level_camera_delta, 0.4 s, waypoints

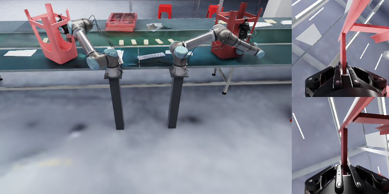R 911 593 1815, -11 -99 13, -29 16 94, 18. L -821 592 1928, -22 -98 -4, -58 16 -80, 18. Camera 1745, 0 64 77, 100 0 0

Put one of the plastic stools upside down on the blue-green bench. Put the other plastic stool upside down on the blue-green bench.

R502504491500500500482 L506507508500501500482
